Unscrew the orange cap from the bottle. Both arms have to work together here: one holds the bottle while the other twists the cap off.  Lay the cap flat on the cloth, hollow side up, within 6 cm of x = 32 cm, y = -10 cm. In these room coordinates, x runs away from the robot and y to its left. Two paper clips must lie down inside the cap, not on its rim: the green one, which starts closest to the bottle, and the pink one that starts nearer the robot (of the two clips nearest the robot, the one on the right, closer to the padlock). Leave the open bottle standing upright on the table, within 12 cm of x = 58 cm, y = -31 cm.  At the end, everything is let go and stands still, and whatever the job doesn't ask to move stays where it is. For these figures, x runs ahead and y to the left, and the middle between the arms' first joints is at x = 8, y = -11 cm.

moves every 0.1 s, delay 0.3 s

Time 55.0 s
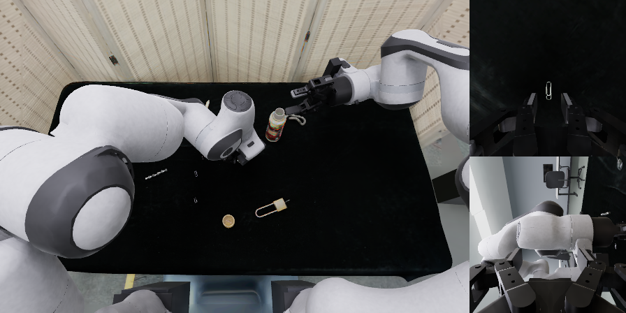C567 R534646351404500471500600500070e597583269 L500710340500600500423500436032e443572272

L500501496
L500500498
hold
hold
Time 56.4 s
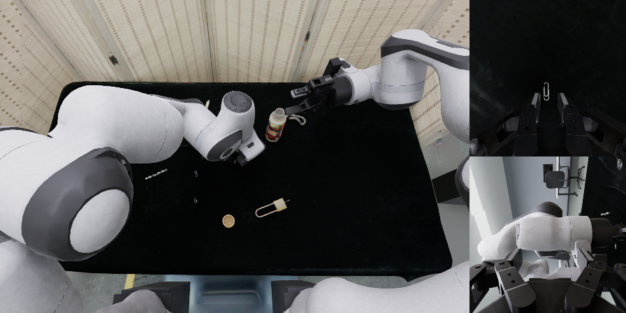C567 R534646351404500471500600500070e597583269 L500710339499600500423500436025e443572271

L507508500
L506508501
L505509501
L504510502
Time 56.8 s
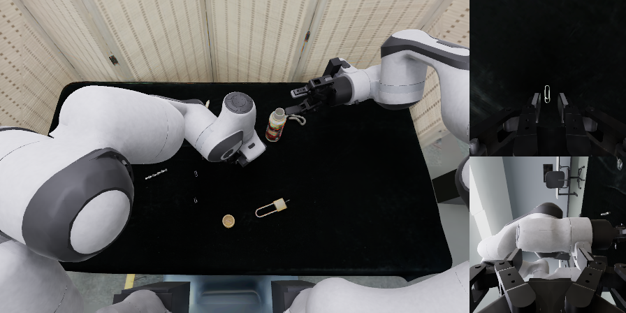C567 R534646351404500471500600500070e597583269 L501710338500600500422500437024e444572271

L504510502
L504511502
L504511503
L504511503
L504510503
L503509504
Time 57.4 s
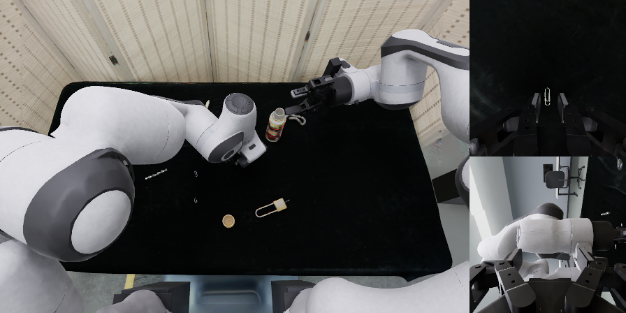C567 R534646351404500471500600500070e597583269 L502710338500600500422500437024e444572271

L503509504
L503508504
L502506504
L502503505
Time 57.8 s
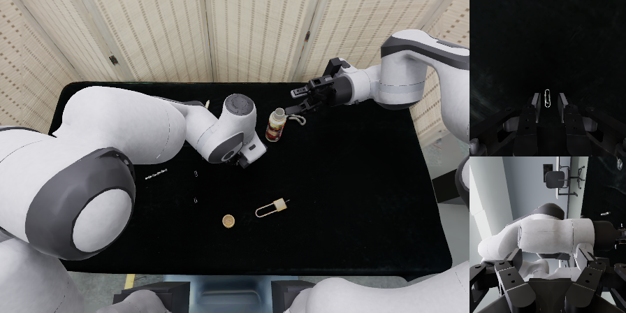C567 R534646351404500471500600500070e597583269 L502711338500600500423500436024e444572271

L502502505
L502502505
L502502505500500501476
L502502505500500501476
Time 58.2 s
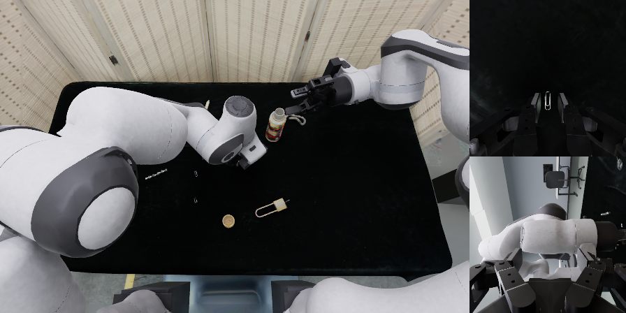C567 R534646351404500471500600500070e597583269 L502713337501600500424500436024e444573272

L502502505500501500477
L501502503500501500492
L499502501500500501493
L499502500499500501493
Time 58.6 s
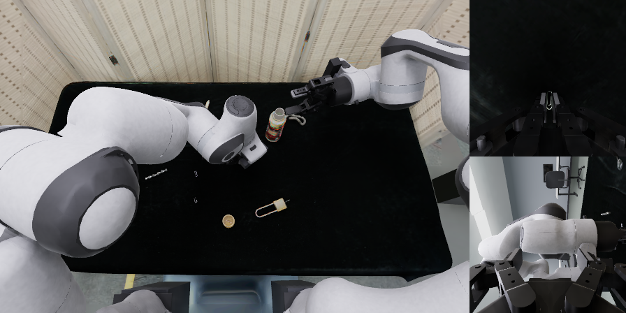C567 R534646351404500471500600500070e597583269 L502712338500600501424501436008e445573272

L498502499
L498502499
L498502499
L498502499
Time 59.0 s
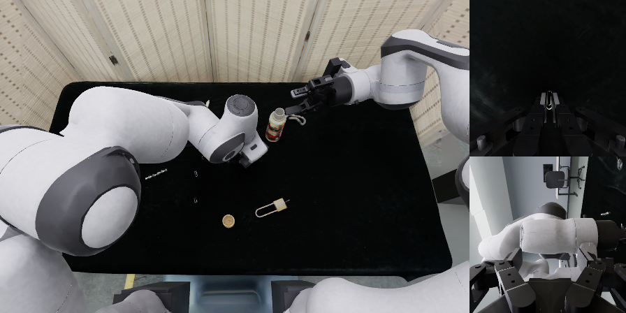C567 R534646351404500471500600500070e597583269 L503712339500600501423501436007e445573272

L498502498
L498502498
L498502498
L498502498
L498502498
L498502498
L498502498
L498502498
L498500498
L498497498
L497487495
L497477492
L495465481
L493454470
L489457456
L483465445
L478475443
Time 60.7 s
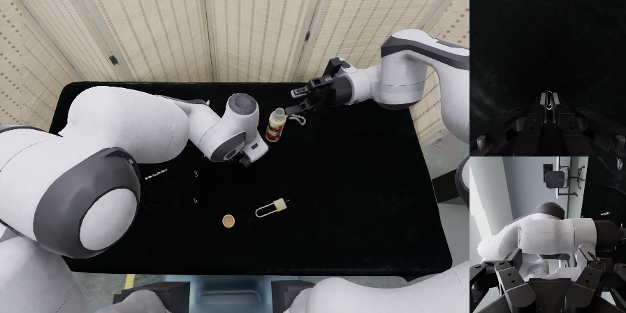C567 R534646351404500471500600500070e597583269 L503710338500600501423500436007e445572271

L477483441
L478487442
L479489444
L479489444
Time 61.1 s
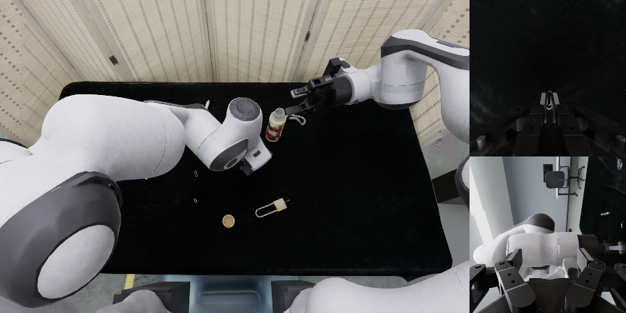C567 R534646351404500471500600500070e597583269 L503703327499600500423499436007e444565262

L478489444
L478489447
L477489446
L476490448
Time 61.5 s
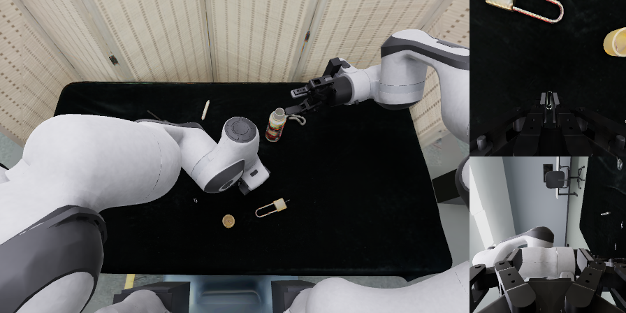C567 R534646351404500471500600500070e597583269 L501703313500600498423499437007e444560254

L475490451
L476491464503500500493
L477494471503500500493
L478497475503500500493
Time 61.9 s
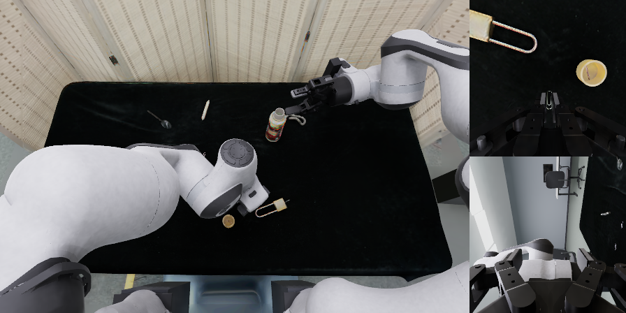C567 R534646351404500471500600500070e597583269 L500702300500600498423499436007e444556246

L480499476
L482500477
L484499481503501501493
L485499486503501501493
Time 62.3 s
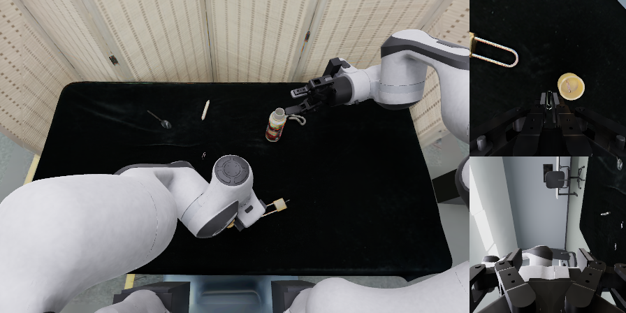C567 R534646351404500471500600500070e597583269 L498702290501600498424499436007e444553238

L485500489503500501493
L486502490503499501493
L486503490503499501493
L487502491503499501493
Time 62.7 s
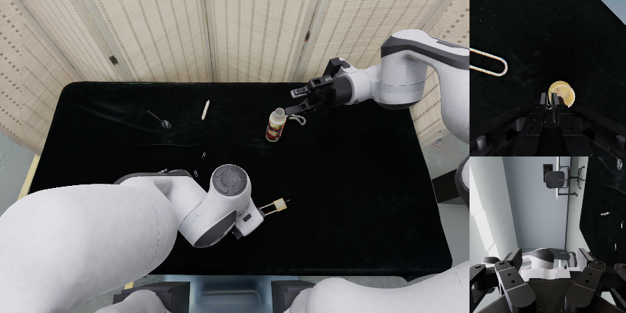C567 R534646351404500471500600500070e597583269 L497704286501600498423499436007e445553237

L488503492
L488504493
L489503494
L489503495
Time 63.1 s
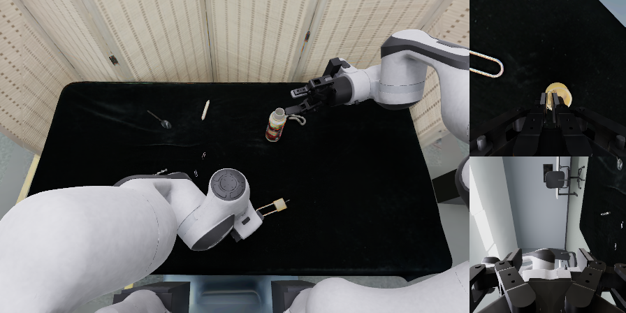C567 R534646351404500471500600500070e597583269 L496704285501600498423500436007e445553237

L489502495
L489502495
L489502495
L489502495
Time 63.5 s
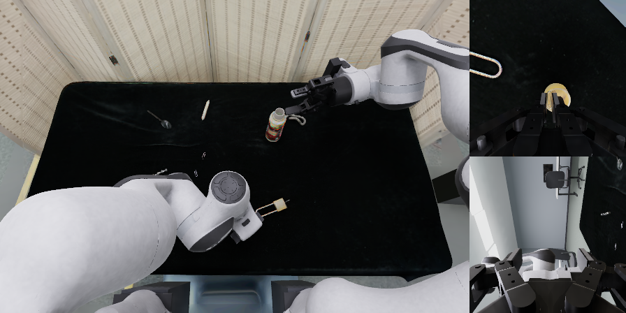C567 R534646351404500471500600500070e597583269 L496705284500600499423500436007e445553237

L490502496
L492500498
L494498501
L496497503
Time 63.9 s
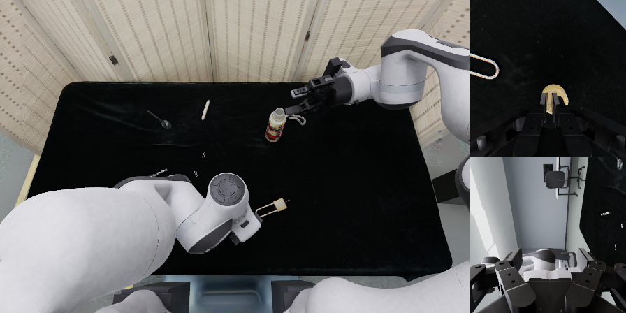C567 R534646351404500471500600500070e597583269 L495706283500600499423500436007e445553237

L497496504
L498496503
L498497502
hold
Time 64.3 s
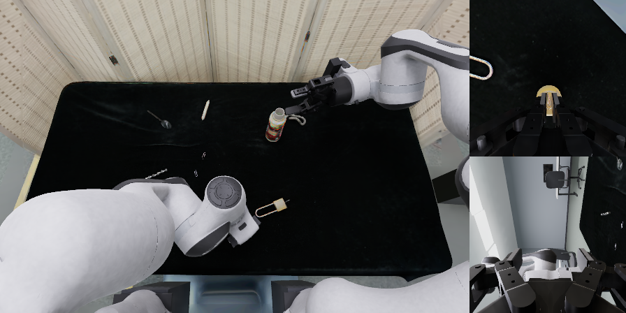C567 R534646351404500471500600500070e597583269 L494706283500600499424500435007e445553236

hold
hold
hold
hold
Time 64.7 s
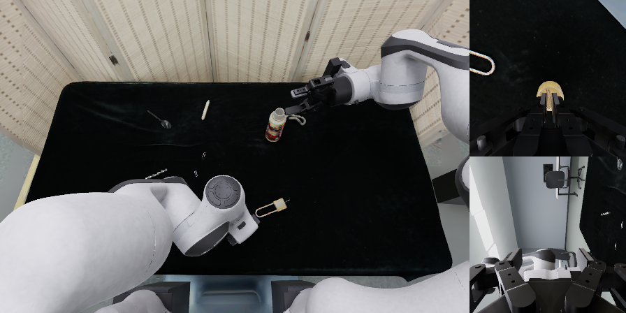C567 R534646351404500471500600500070e597583269 L493705284500600501424501435007e444552235

hold
hold
hold
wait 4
L501500501500501500523
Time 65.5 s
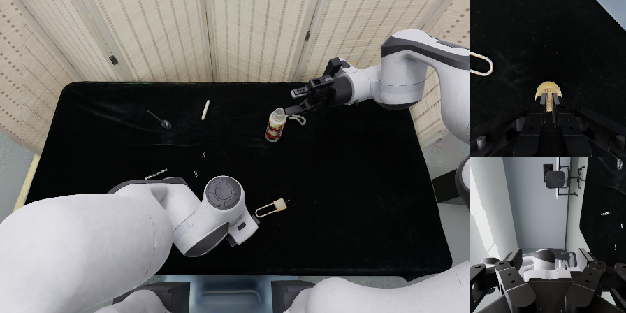C567 R534646351404500471500600500070e597583269 L493705283500600501424500436007e444552235

L501500501500501500523
L501500501500501500523
L501500501500500500511
hold
hold
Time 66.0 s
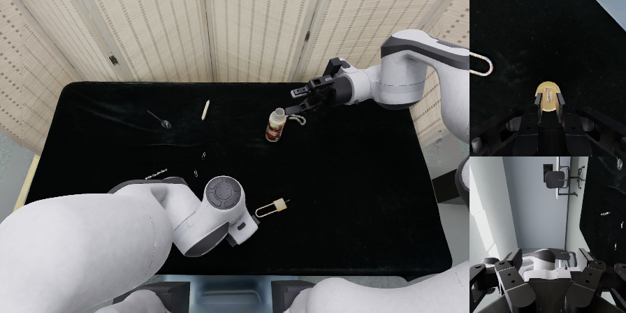C567 R534646351404500471500600500070e597583269 L493705283500600501423500436024e444552235

hold
hold
hold
hold
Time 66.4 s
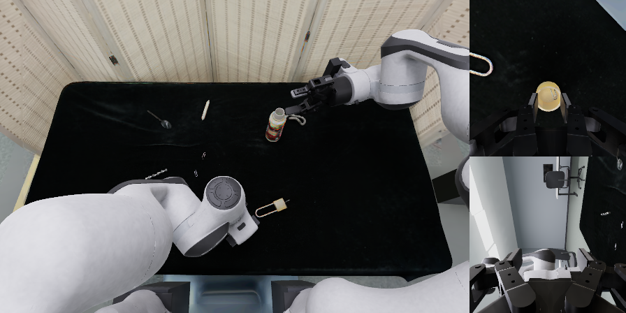C567 R534646351404500471500600500070e597583269 L493705283500600501423500436030e444552235

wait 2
L501500499
L500493500
L499487501
L495475506
L491464512
L486455517
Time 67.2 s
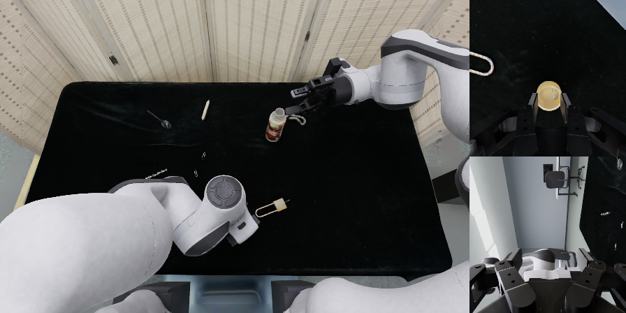C567 R534646351404500471500600500070e597583269 L493705283500600500423500436030e444552234

L483451520
L484457517
L488465512
L495478504
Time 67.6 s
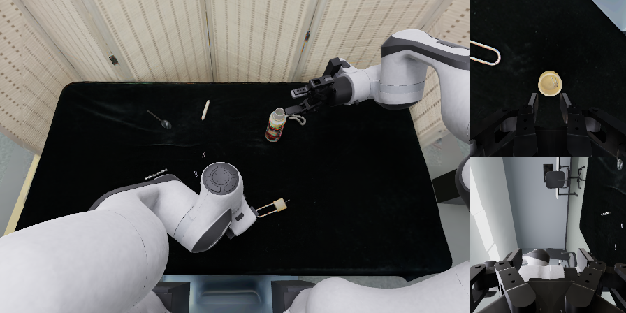C567 R534646351404500471500600500070e597583269 L492699286499600498424498435030e444551227

L500489498500501497500
L504496494499501497500
L504498493498501497500
L504499493499500497500
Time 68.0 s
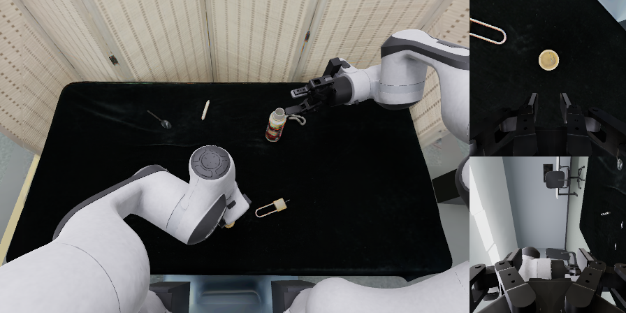C567 R534646351404500471500600500070e597583269 L486687292497600501424499435030e442550215

L505498494499500497500
L504498495
L501499497
L499499498
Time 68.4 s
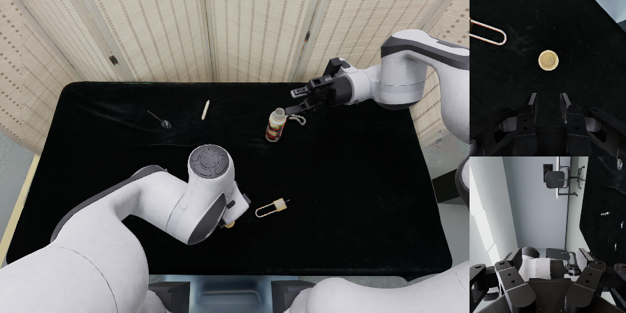C567 R534646351404500471500600500070e597583269 L486687292498600501423499436030e442550214

L497499499
L497499499
L497500499
L498500499
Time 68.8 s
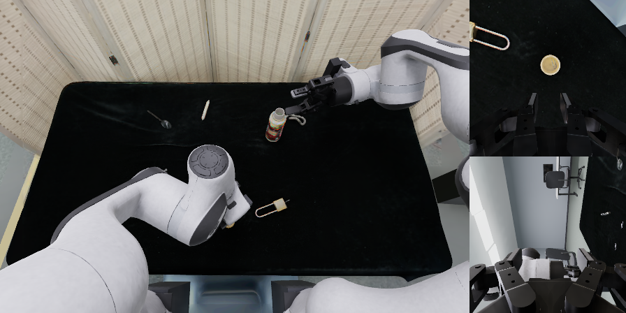C567 R534646351404500471500600500070e597583269 L488687291500600500423500436030e442550213

hold
hold
hold
hold
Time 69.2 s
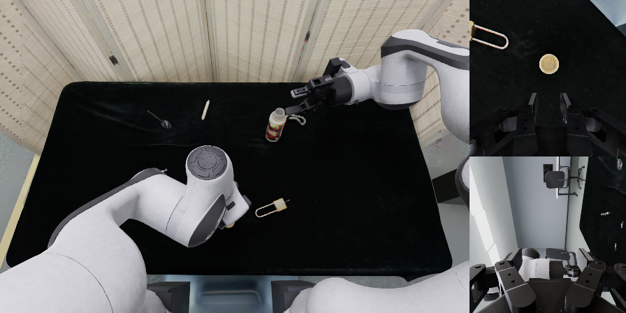C567 R534646351404500471500600500070e597583269 L487686291500600500423500436030e441550213

hold
hold
hold
hold
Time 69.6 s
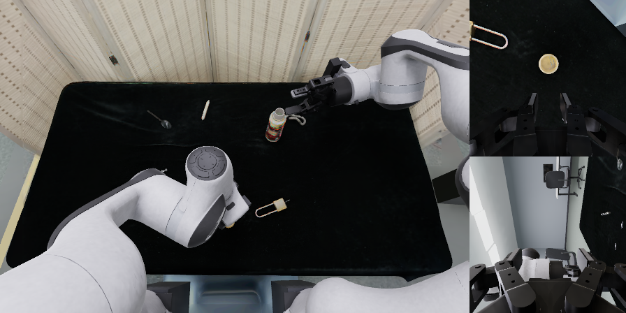C567 R534646351404500471500600500070e597583269 L487686291500600501423500436030e441550212

hold
hold
hold
hold
